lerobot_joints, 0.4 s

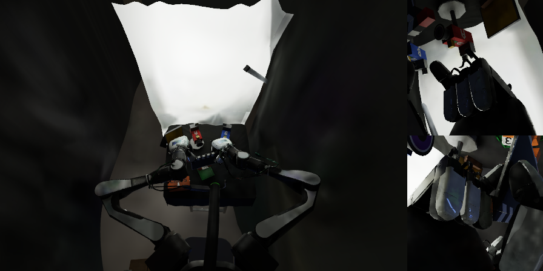R joints -15 -64 50 -74 -22 30, 419 -25 117, -25 62 -74, -95 -31 6, 4, tips 34 84 62, 34 56 67, 21 72 4, 37 72 -9, 51 70 -22. L joints -8 -56 28 66 83 -46, 391 87 225, 22 -75 -63, 95 31 -3, 26, tips 27 -98 81, 26 -46 83, 14 -73 20, 29 -74 7, 44 -78 -6. Camera -118 18 1182, 54 2 -84, 1 -100 -1
{"right_j1.pos": -14.8, "right_j2.pos": -64.3, "right_j3.pos": 50.4, "right_j4.pos": -74.5, "right_j5.pos": -22.0, "right_j6.pos": 29.9, "right_grip.pos": 4, "right_thumb_x.pos": 34.3, "right_thumb_y.pos": 83.8, "right_thumb_z.pos": 61.6, "right_index_x.pos": 34.2, "right_index_y.pos": 56.4, "right_index_z.pos": 66.7, "right_middle_x.pos": 20.5, "right_middle_y.pos": 71.5, "right_middle_z.pos": 4.3, "right_ring_x.pos": 37.2, "right_ring_y.pos": 71.7, "right_ring_z.pos": -9.2, "right_little_x.pos": 51.5, "right_little_y.pos": 70.3, "right_little_z.pos": -22.4, "left_j1.pos": -7.8, "left_j2.pos": -55.8, "left_j3.pos": 27.6, "left_j4.pos": 65.7, "left_j5.pos": 83.2, "left_j6.pos": -45.8, "left_grip.pos": 27, "left_thumb_x.pos": 27.3, "left_thumb_y.pos": -98.4, "left_thumb_z.pos": 81.2, "left_index_x.pos": 26.4, "left_index_y.pos": -46.3, "left_index_z.pos": 82.8, "left_middle_x.pos": 13.8, "left_middle_y.pos": -73.0, "left_middle_z.pos": 20.4, "left_ring_x.pos": 29.3, "left_ring_y.pos": -73.6, "left_ring_z.pos": 7.5, "left_little_x.pos": 44.1, "left_little_y.pos": -77.8, "left_little_z.pos": -5.6}

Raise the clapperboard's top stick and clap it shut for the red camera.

{"right_j1.pos": -14.8, "right_j2.pos": -64.3, "right_j3.pos": 50.4, "right_j4.pos": -74.5, "right_j5.pos": -21.9, "right_j6.pos": 30.0, "right_grip.pos": 0, "right_thumb_x.pos": 34.3, "right_thumb_y.pos": 84.3, "right_thumb_z.pos": 61.8, "right_index_x.pos": 34.2, "right_index_y.pos": 56.0, "right_index_z.pos": 66.9, "right_middle_x.pos": 20.5, "right_middle_y.pos": 71.5, "right_middle_z.pos": 4.2, "right_ring_x.pos": 37.2, "right_ring_y.pos": 71.7, "right_ring_z.pos": -9.2, "right_little_x.pos": 51.5, "right_little_y.pos": 70.3, "right_little_z.pos": -22.5, "left_j1.pos": -6.2, "left_j2.pos": -53.4, "left_j3.pos": 26.6, "left_j4.pos": 66.8, "left_j5.pos": 81.1, "left_j6.pos": -47.3, "left_grip.pos": 35, "left_thumb_x.pos": 27.2, "left_thumb_y.pos": -99.6, "left_thumb_z.pos": 81.5, "left_index_x.pos": 26.4, "left_index_y.pos": -45.9, "left_index_z.pos": 82.9, "left_middle_x.pos": 13.8, "left_middle_y.pos": -73.0, "left_middle_z.pos": 20.4, "left_ring_x.pos": 29.3, "left_ring_y.pos": -73.6, "left_ring_z.pos": 7.5, "left_little_x.pos": 44.1, "left_little_y.pos": -77.8, "left_little_z.pos": -5.6}
